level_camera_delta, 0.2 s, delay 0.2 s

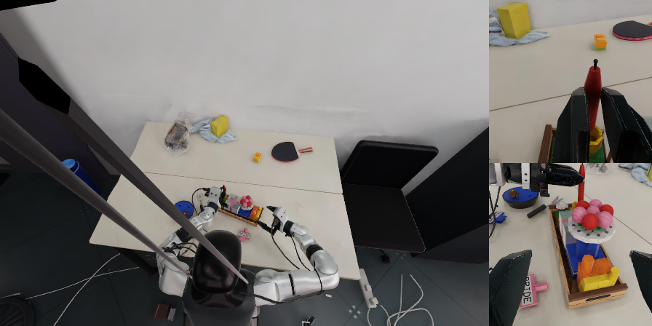R 108 867 406, -79 26 56, 58 0 81, 75. L -72 890 543, 36 18 92, 93 0 -36, 12. Camera 1012, 2 79 62, 100 -3 0

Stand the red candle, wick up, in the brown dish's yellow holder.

R500500500500500500501 L500502495495500503494
